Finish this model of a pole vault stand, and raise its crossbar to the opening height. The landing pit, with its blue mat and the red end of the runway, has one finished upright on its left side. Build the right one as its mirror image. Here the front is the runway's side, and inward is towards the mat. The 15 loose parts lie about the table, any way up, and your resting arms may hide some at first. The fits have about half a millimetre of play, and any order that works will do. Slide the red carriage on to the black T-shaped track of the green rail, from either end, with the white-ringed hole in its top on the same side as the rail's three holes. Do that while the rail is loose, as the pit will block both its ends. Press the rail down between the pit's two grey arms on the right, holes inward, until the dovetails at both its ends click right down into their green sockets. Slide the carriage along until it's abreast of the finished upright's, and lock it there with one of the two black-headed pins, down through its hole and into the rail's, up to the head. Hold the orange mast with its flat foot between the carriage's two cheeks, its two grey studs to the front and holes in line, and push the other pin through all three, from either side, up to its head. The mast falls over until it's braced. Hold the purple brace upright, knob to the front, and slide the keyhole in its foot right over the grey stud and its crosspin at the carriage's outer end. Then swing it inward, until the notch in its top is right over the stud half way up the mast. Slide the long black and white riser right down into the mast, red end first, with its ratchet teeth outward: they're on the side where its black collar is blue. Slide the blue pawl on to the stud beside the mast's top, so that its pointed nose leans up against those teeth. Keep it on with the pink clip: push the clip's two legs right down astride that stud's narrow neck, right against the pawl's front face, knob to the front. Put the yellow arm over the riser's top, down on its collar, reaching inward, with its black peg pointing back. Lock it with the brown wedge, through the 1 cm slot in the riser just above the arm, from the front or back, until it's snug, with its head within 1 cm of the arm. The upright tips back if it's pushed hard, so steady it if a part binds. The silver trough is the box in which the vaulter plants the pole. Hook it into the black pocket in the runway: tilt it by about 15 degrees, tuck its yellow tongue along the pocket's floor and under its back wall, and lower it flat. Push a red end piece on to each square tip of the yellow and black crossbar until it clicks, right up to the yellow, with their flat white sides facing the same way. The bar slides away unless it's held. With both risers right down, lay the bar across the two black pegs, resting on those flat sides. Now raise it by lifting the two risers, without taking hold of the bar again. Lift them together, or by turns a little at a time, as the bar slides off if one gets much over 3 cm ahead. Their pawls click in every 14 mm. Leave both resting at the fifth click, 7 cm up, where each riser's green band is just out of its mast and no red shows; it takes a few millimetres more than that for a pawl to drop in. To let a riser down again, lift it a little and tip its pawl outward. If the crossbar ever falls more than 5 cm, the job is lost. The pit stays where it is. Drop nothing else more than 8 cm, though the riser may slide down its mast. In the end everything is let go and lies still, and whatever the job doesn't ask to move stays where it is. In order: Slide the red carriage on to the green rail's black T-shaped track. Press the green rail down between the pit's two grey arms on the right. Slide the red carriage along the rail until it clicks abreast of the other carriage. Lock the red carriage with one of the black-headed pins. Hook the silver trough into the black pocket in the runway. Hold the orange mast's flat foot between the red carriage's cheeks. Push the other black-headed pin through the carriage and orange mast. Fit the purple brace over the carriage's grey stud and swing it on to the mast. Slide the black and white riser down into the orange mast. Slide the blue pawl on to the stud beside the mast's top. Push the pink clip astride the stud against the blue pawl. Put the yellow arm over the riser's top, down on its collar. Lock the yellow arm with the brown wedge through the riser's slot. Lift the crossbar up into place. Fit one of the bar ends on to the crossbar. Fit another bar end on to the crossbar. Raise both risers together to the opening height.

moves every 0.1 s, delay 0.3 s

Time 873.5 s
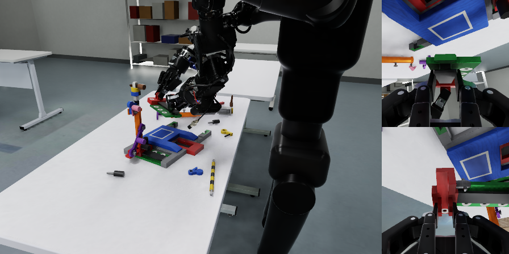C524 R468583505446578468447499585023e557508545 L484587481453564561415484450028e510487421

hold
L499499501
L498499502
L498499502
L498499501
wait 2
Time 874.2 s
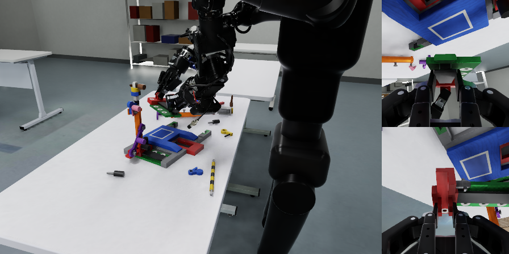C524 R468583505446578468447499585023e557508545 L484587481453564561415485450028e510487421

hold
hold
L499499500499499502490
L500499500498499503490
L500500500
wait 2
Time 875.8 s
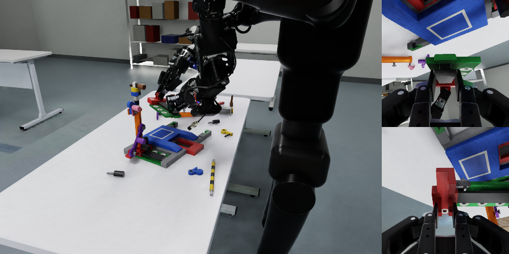C524 R468583504447578467447500585023e557508545 L484587481451562561416483449028e510489422

L499501497
R499500502 L500501498
R499500502
R499500503 L500501498
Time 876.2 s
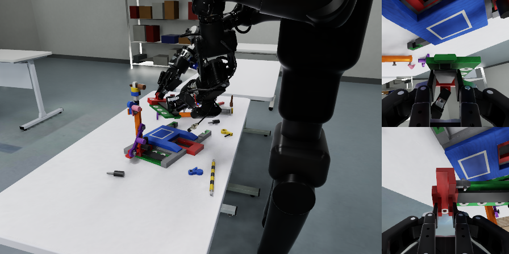C524 R468583504447578467447500585023e557508545 L484588480450561562416483449028e510490422

R499500503 L500501498
R500500503
hold
L499501500
L499501501
L498501501
L498500502
L498500501
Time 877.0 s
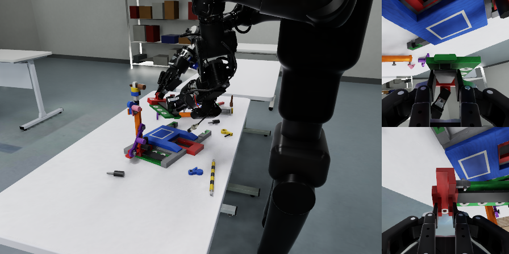C524 R468583504447578467447500585023e557508545 L484588481450560562416483449028e510490422

hold
hold
hold
hold
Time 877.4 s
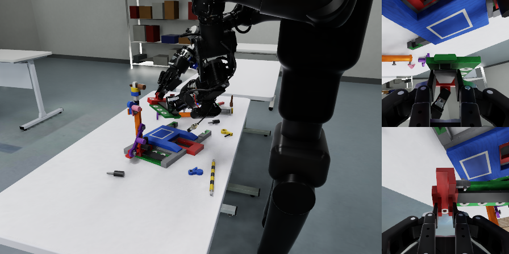C524 R468583505447578467447499585023e557508545 L483588481451561562415483449028e510490422

hold
hold
L499500500
L499500502
L498500503
L499499503
L500499502
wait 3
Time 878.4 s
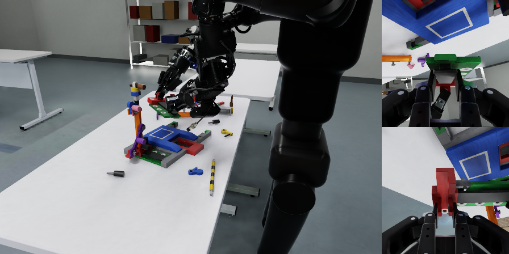C524 R468583505447578467447499585023e557508545 L483588482450561562416483449028e510490422

L499499502501501500490
L499499503
L499500503
L500500503
L501500502
hold
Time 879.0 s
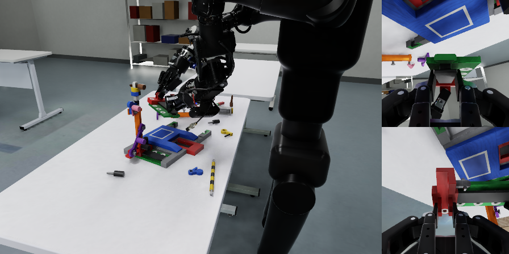C524 R468583505447578467447499585023e557508545 L482587483450560562415483449028e510490422

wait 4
L500500503
L498499505
L498499506
L498500505
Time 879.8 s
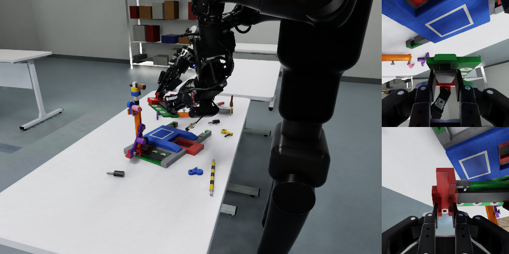C524 R468583505447578467447499585023e557508545 L482587483450560562416483449028e510490423

L499500503
hold
hold
hold
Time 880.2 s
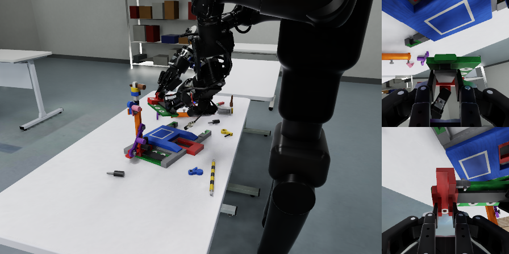C524 R468583505447578467447499585023e557508545 L481587485450560563415483449028e510490423

L499500503
L498500505
L497499506
R500500497 L496499506
R501500495 L496499506
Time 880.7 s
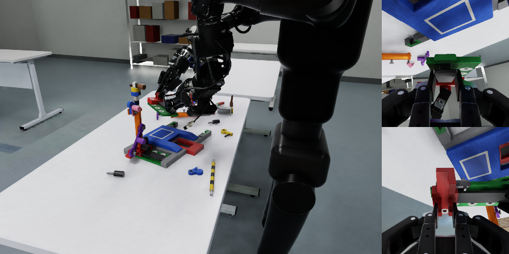C524 R468583505446578468447499585023e557508545 L481587486451560563415483450028e510491423

R502500494 L496499506
R502500493 L497499504
R501500495 L499499502e499501496
R500500497 Le498501495
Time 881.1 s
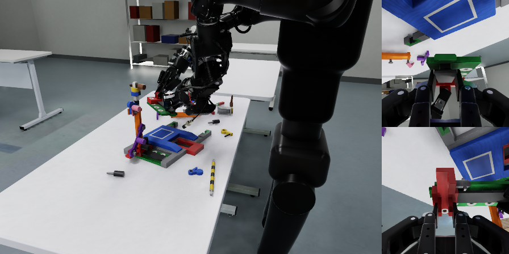C524 R468583506446578468448499585023e557508545 L480587488451561563415483450028e510491423

hold
L499499503
L497499506
L498499505
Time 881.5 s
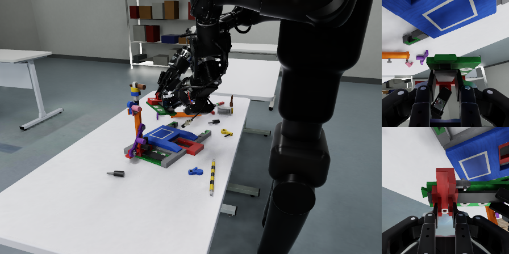C524 R468583505447578467447500585023e557508545 L479587488451561562415483449028e510492423

L498500505
L497500506
L498500505
L498500505
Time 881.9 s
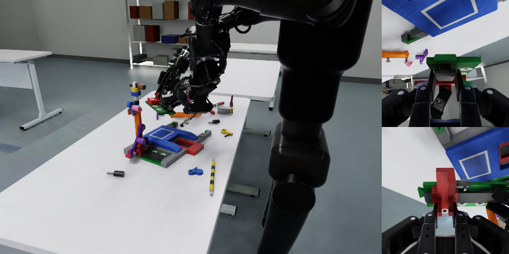C524 R468583505447578467447499585023e557508545 L478587490451560563415483449028e510492423

L497500506e498504495
L498500504e498504493
L498499504
L497499505
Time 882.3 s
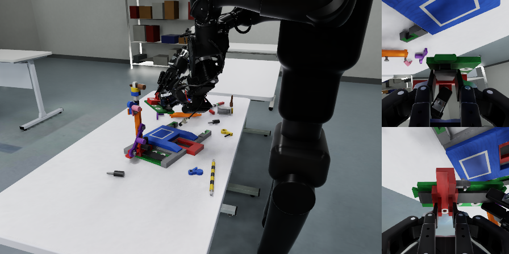C524 R468583505447578467447499585023e557508545 L477587492451560562415483450028e510493424

L498499504
L499500502
hold
hold
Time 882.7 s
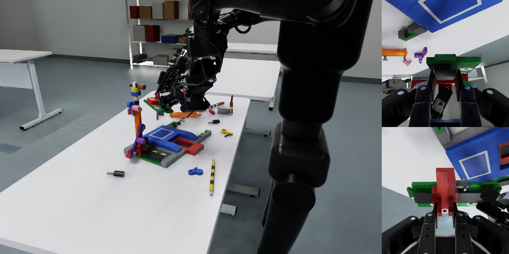C524 R468583505447578467447499585023e557508545 L476587493451560563415483450028e509494423

hold
L499500503
L497500505
L498500504
L498500504
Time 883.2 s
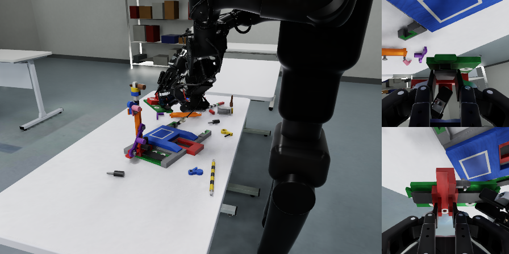C524 R468583505447578467447499585023e557508545 L475587494451560563415483450028e509494423

L497500506
L497500505
L499500502e498504494
Le498503493
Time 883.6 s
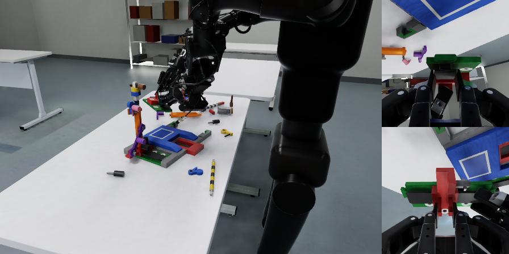C524 R468583505447578467447499585023e557508545 L474587496451560563415483450028e509495423

hold
hold
hold
L500500499500500500522
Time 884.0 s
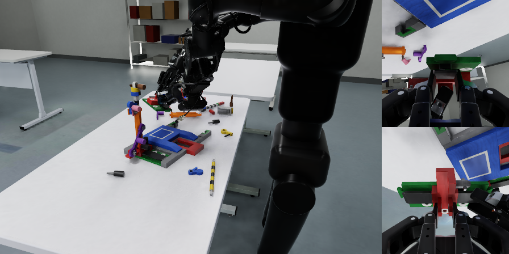C524 R468583505447578467447499585023e557508545 L474587497451560563415483450028e509496423

L500500499500500500522
L500500499499500499518
hold
hold
hold
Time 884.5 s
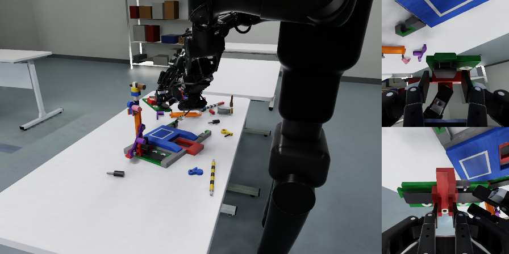C524 R468583505447578467447499585023e557508545 L474587497451561563415483450048e509495422

hold
hold
hold
hold
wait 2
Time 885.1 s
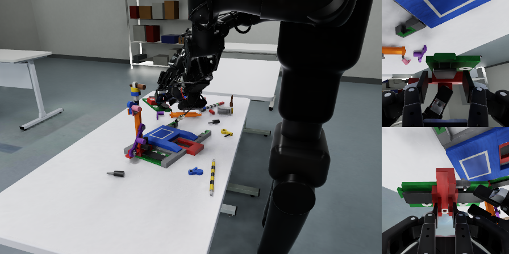C524 R468583505447578467447499585023e557508545 L474587496451561562415484450049e509494421

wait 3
L506492493
L512485485
R504501500499499499490 L509477480499500501500
R507503500499497498490 L504471480497500501500
R507504502499497498490 L501473483497500501500
R507504503500497498490 L497472484496500502500
R510505503501496498490e500492501 L494471482494500502500
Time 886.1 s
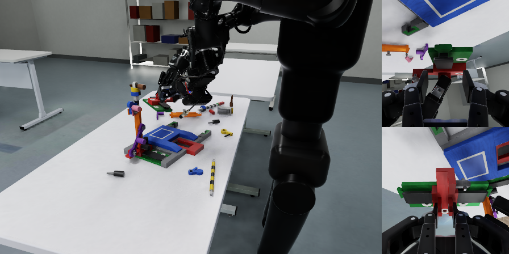C524 R470584504449578465445501583023e557508545 L478579490452563561415483451049e510486417

R511505503501496499490e501491502 L493467483494500502500
R505499501 L496479490496500501500
R508501501501496499490 L495480489496500501500
R514506501502494499490 L494476483494500501500
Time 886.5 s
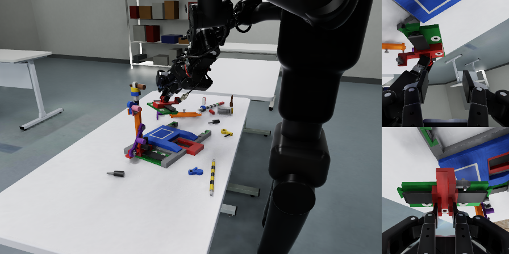C524 R474587504453580462440503580023e557507546 L477567482450566556415477452049e513474411

R517508502502493499490 L491468481493500502500
R510504502501496499490 L495480489496500501500
R510505502501496499490 L494481488496500501500
R515507501502494498490 L494478480493500501500
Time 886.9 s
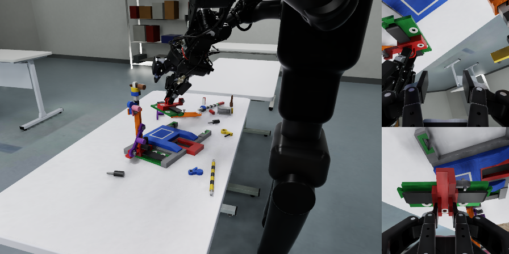C524 R479589504458581460433502574023e558505547 L475558476450571550415472455049e518465406

R518509502502493498490 L490469479493500502500
R510504501501496499490 L494481488496501501500e509492487
R510504501501496499490 L491481487495500502500e508494487
R515507501502493499490 L492479480492500501500
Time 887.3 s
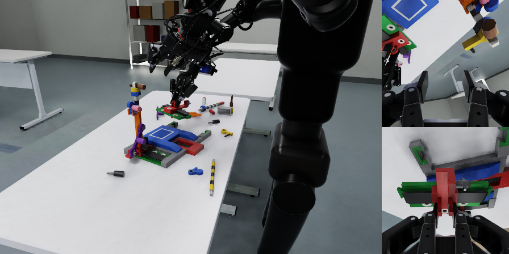C524 R485592504463583458427502569023e559505549 L473550469450575544415468458049e524458401

R518509502502492498490 L489471479492500503500
R510504502501496499490 L492482486495500502500
R510504501501496499490 L492483486495500502500
R515507501502494499490 L491480477492500502500
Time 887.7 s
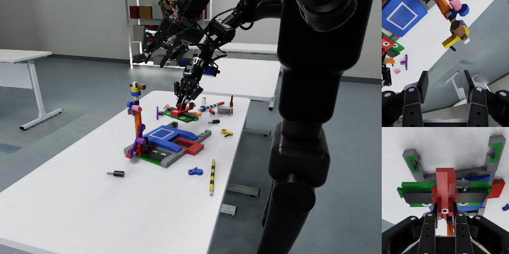C524 R491595504469585457421503562023e559504550 L470541462449578536416462462049e529454396

R518509501502493499490 L488474474491500503500
R510505501501496499490 L492484485494500501500
R506506502501498499490 L491486484494500501500e511491506
R506509502501498500490 L490485474490501502500e514489508
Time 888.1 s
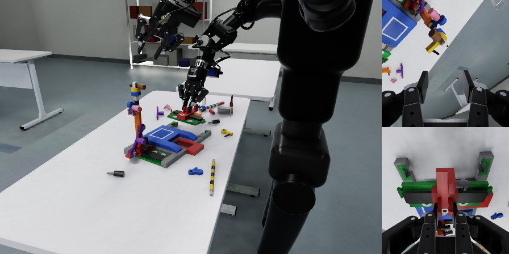C524 R497598503474586456417503555023e560504550 L467534453448580528416457467049e534451394

R507512500501497500490 L487480471489501503500
R505508499 L492488483493500502500
R501507500 L491491482493500502500
R499508501 L489490472489500502500e509493512
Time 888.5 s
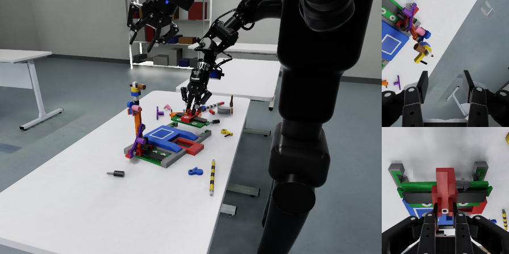C524 R500601504476587456415502552023e560505551 L463528444447583519416452474049e538448395

R500510501 L487488469488500502500e511492514
R501506500 L487491469487501503500
R501502500 L487495467487501503500
L489498470488501502500
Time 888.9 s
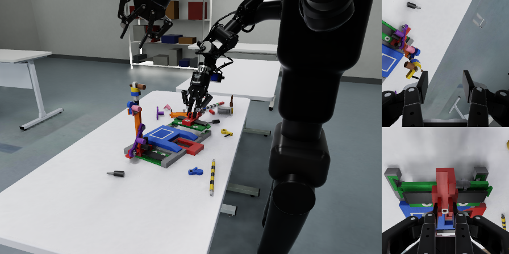C524 R500604504476587456414502552023e560507550 L459524434445583508417447481049e541446397

L488501471488500502500e500499514
L487506468488500502500e498500516
L489507469488501502500
L489509470488501502500
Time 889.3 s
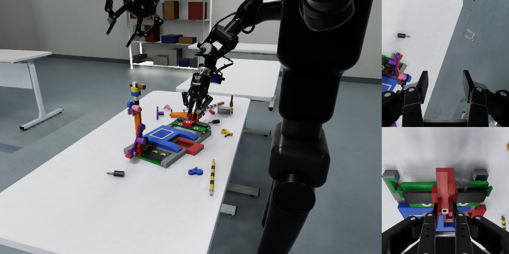C524 R500605504476587456414503552023e560508550 L454523421442581494419442491049e542445400

Re497497496 L489514470487501501500
Re497496496 L489516469487500501500
R498498498 L489519470488500501500
L491520472489501501500
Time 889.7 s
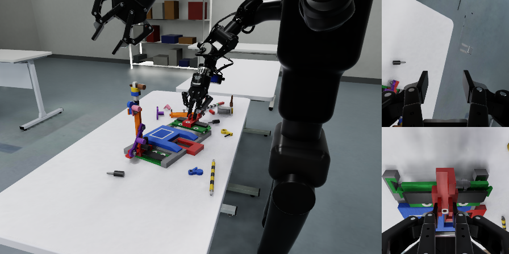C524 R501605504476587456415503552023e560508550 L449527408440577480421439503049e539446404

L493520476491501500500e487509512
L495515483493501500500e490507513
L495512487494500501500
L496512490495500500500
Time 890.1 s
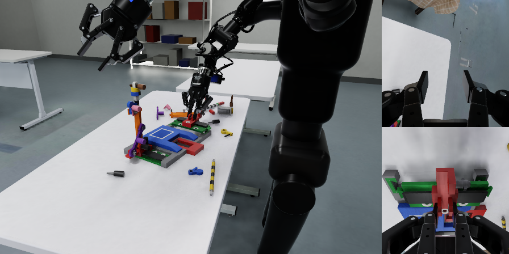C524 R500604504476587456414502551023e559507549 L445534397439573469422439512049e534450407

L498512491496500500500
L496508492497501501500
L498507493497501500500
L499507494e496504509
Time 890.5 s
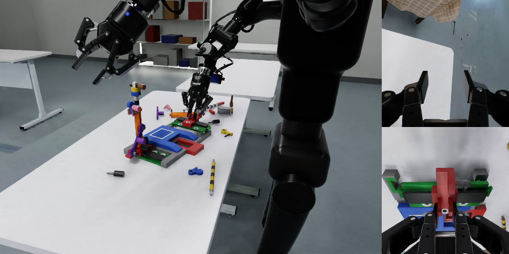C524 R500604504476587456414502551023e559507549 L443539392438570464422439516049e530452410

L498506495498500500500e497504510
L498505495497500500500
L497505496
L498503497498501501500
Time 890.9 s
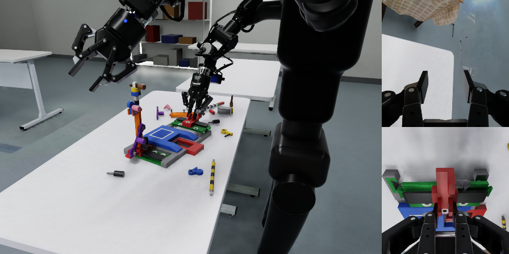C524 R500605504476587456414502552023e559507549 L443541390438569462422440518049e528454411

hold
hold
hold
hold
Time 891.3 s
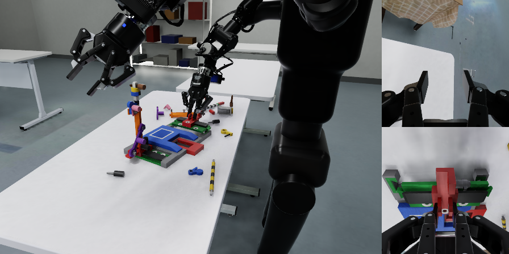C524 R500605504476587456414502552023e559507549 L442543389437568461423439520049e527455412

R499501502
R497502503499500499490
R497504503
R497505502
R498504502
